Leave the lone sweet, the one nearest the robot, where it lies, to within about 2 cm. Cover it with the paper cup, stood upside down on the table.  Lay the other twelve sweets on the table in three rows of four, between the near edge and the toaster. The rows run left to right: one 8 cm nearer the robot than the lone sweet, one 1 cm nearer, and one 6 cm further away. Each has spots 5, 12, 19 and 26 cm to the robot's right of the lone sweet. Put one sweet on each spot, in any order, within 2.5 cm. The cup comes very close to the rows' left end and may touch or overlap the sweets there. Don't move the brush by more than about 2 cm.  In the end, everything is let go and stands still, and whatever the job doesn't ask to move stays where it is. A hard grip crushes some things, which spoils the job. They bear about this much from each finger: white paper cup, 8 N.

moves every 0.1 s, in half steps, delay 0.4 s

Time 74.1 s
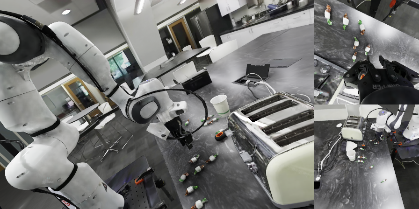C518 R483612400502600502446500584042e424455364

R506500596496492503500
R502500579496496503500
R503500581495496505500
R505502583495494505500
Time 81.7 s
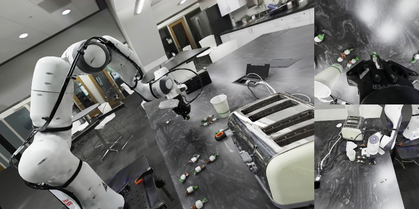C518 R494615464502600498427503568021e441477390

R467484401504510503490
R472482418504506503490
R475480412504506501490
R476480408504508501490
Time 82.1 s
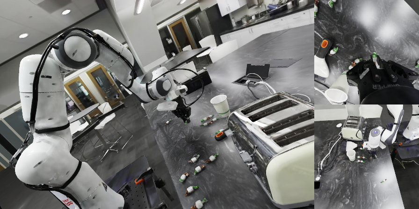C518 R493614452501600498430502571021e439471384

R475482396504510501490
R479482415504508501490
R479482411504508501490
R478482408504508501490
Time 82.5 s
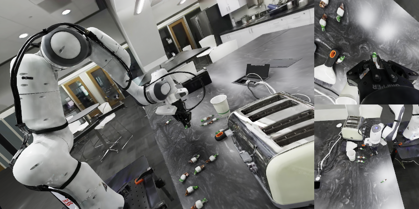C518 R491614441500600498433502574021e436467379

R477482396504508501490
R479482415502506498490
R479482411502506498490
R478482408502508498490
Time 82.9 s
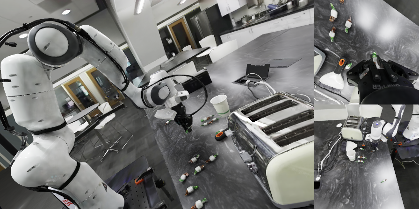C518 R490614429500600498437501578021e434464374

R477482398502510498490
R481482417502508498490
R481482413502508498490
R479482411502508498490
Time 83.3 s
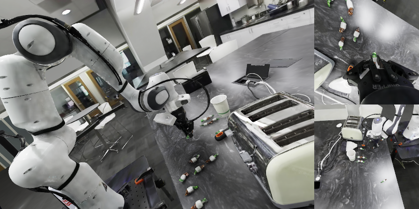C518 R489614417499600499441501581021e432461370

R479484398502510498490
R481484417502506498490
R479484413502506498490
R479484411503508496490
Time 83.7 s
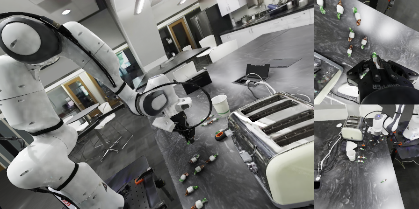C518 R488614406499600499445501584021e429459367

R479484398503510496490
R481486417503508496490
R479486415502508498490
R479486413500508498490
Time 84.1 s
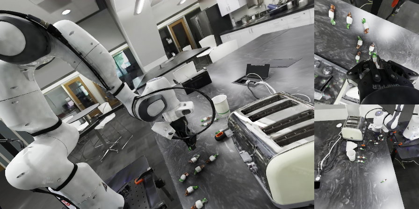C518 R487613394499600499449500586021e427457363

R479484400501508496490
R482484419501506496490
R481484415501508496490
R479486413501508496490
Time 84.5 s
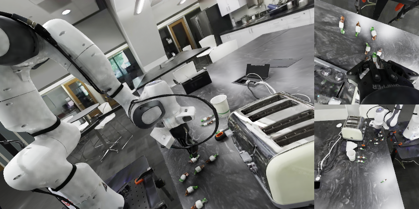C518 R486613383499600499453500589021e425456359

R479486402503510496490
R480486421502508498490
R479486417500508498490
R479486413501508496490
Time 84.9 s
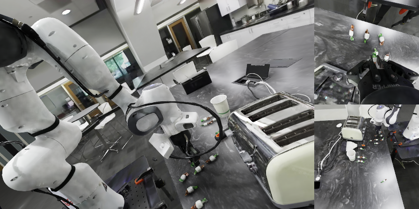C518 R485613371499600499458500591021e423455356

R477488402501510496490
R478488422501506496490
R478488419500508498490
R479490417500508498490
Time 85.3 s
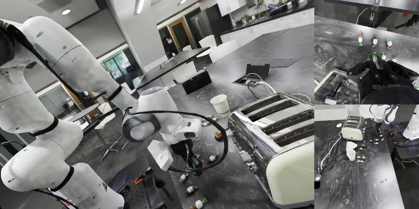C518 R485613359499600500462500593021e422454353

R480490407500510498490
R482490425500506498490
R482502425501506496490
R484512425501508496490
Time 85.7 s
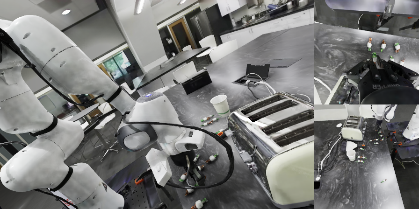C518 R484613347499600500467500594021e421454350

R484520421500508498490
R486520440502506498490
R490532454
R496540469
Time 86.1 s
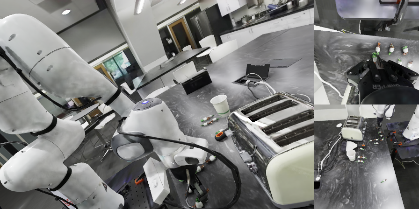C518 R482613334499600499472501596021e421454346

R497544475
R499544478
R499536480
R498530484
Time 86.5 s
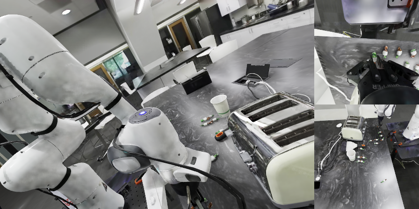C518 R480616327499600499475501597021e423455343

R500524486
R499522490
R499522490
R497522492
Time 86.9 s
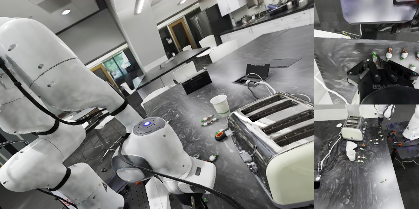C518 R480622325499600500475500597021e428459340

R497518492
R497512494
R499506494
R499502494
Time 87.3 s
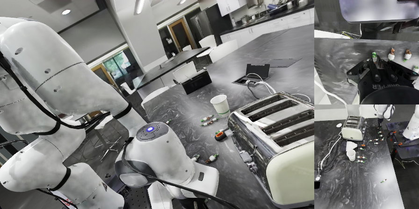C518 R480625325499600500475500597021e431461339

R499500494
R499500494
R497500496
R497502496
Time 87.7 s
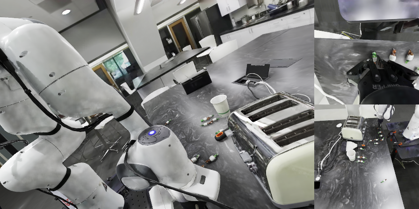C518 R480626325499600500476499597021e433462338

R497502496
R496502497
R496500497
R496500497
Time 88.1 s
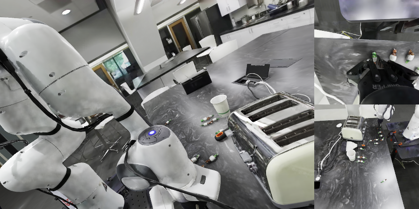C518 R481626324499600500475500597021e433462338

R496500497
R496500497
R496500497500498498522
R496500497500498500522
R494500497500498500522
R494500497500500500513
R494500497
R496500499
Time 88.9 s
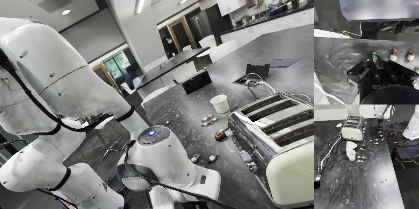C518 R481627324500600500474500597025e433462338

R496500499
R496500499
R496500499
R496500499
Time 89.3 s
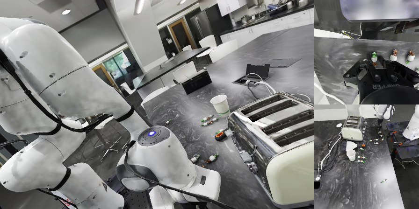C518 R481627324500600500474500597042e433462338

R496500499
hold
R497466504
R499434508
R508410543500504500500
R512392578500508502500
R513410603500512502500
R511432614502516502500
R509458616501516504500
R501474585501514504500
R504484579501514506500
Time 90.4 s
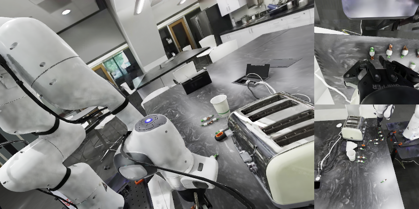C518 R484619328501600499474501597042e427458342

R505486581501516506500
R512486592501516506500
R512486576499512506500
R516486581499512506500
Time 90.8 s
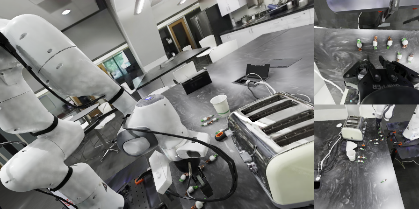C518 R487613343502600500478501598042e423455349

R519488583499514506500
R522490592499514506500
R516494575499512506500
R518498579499512506500
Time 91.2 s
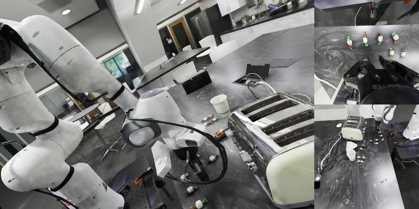C518 R489613354502600500483500598042e423455352

R520500581499512506500
R522500594499514506500
R518500577499512506500
R518500581499512508500
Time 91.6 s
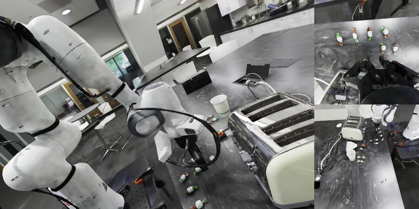C518 R492611365503600500487500599042e424455356

R519500583499512508500
R524500594499514508500
R518502577497512508500
R518502581497512508500
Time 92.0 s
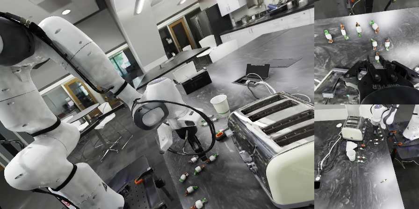C518 R495611377503600501491500600042e426456360

R519502583497512506500
R522502592497514506500
R516502575497512506500
R518502577497512508500
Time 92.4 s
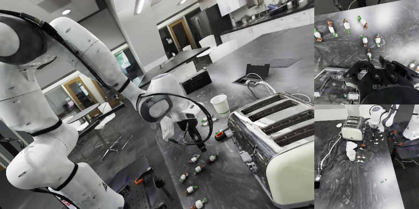C518 R498611388503600501495499600042e428457363

R520502581497512508500
R524502592497514508500
R518502575497512506500
R518502579495512505500
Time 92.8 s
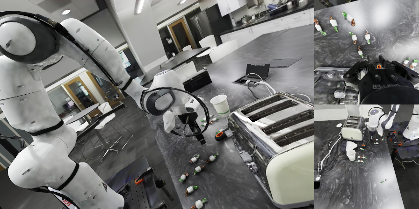C518 R501611399503600501499499600042e431460367

R518504581495512505500
R522502592495514505500
R517502573495512505500
R518504577495512507500
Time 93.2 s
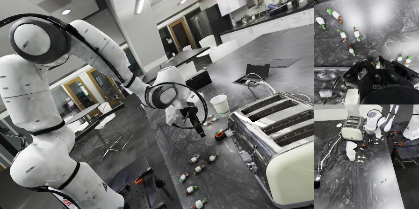C518 R505611410503600502503498600042e433462371

R520504579495512507500
R525504590495514505500
R519504573495512505500
R517510571495512505500
